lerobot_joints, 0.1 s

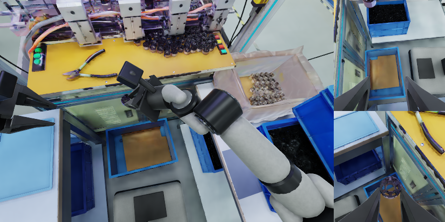R joints -11 38 -25 -128 15 50 -38, 467 -5 262, 32 72 -62, 91 -42 -2, 24. L joints -41 68 -46 -101 30 -2 -66, 439 181 292, -2 -73 -69, -100 3 0, 42. Camera 268 -40 652, 37 -14 -92, -16 -98 9
{"right_j1.pos": -11.3, "right_j2.pos": 37.7, "right_j3.pos": -24.7, "right_j4.pos": -128.4, "right_j5.pos": 14.8, "right_j6.pos": 50.2, "right_j7.pos": -37.8, "right_grip.pos": 27, "left_j1.pos": -40.7, "left_j2.pos": 68.3, "left_j3.pos": -45.7, "left_j4.pos": -100.7, "left_j5.pos": 29.6, "left_j6.pos": -1.6, "left_j7.pos": -66.4, "left_grip.pos": 47}

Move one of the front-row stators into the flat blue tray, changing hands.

{"right_j1.pos": -13.6, "right_j2.pos": 38.5, "right_j3.pos": -28.1, "right_j4.pos": -127.8, "right_j5.pos": 12.5, "right_j6.pos": 46.1, "right_j7.pos": -42.4, "right_grip.pos": 22, "left_j1.pos": -38.7, "left_j2.pos": 66.1, "left_j3.pos": -44.2, "left_j4.pos": -97.8, "left_j5.pos": 31.6, "left_j6.pos": -4.6, "left_j7.pos": -67.9, "left_grip.pos": 47}
